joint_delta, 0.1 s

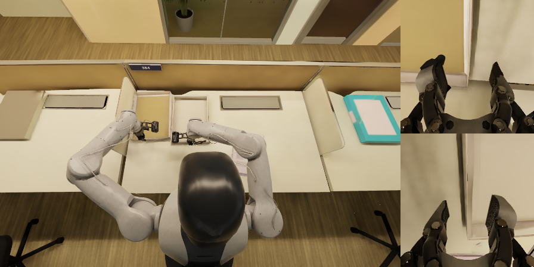R joints 27 -95 -39 -72 15 -21 47, 437 75 83, 7 18 -98, 100 0 7, 59. L joints 142 41 -125 -82 26 -54 -29, 461 377 107, 4 -4 -100, -100 -8 -4, 64. Camera 80 18 1106, 37 -1 -93, -1 -100 1

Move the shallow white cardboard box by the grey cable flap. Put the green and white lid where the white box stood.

R498495500506504503506499 L531553534530523505549494
